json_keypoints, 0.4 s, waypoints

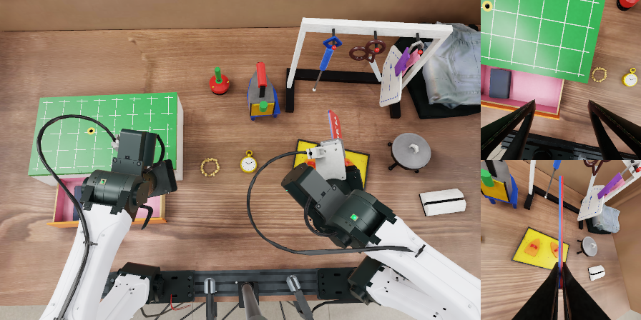R 238 -178 201, 69 -33 -65, 0 -89 45, 5. L 235 234 161, 35 8 -93, 20 -98 0, 75. Camera 25 35 903, 32 0 -95, -2 -100 0
{"right": {"points": [155.0, -138.6, 278.1, 237.8, -166.7, 194.9, 237.8, -188.9, 206.1]}, "left": {"points": [192.5, 224.6, 272.5, 244.2, 187.3, 160.3, 225.1, 280.2, 160.7]}}

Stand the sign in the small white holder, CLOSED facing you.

{"right": {"points": [157.4, -200.4, 290.0, 222.2, -243.8, 198.2, 215.4, -261.7, 204.0]}, "left": {"points": [247.8, 100.7, 247.4, 303.4, 70.4, 134.8, 270.9, 160.1, 135.1]}}
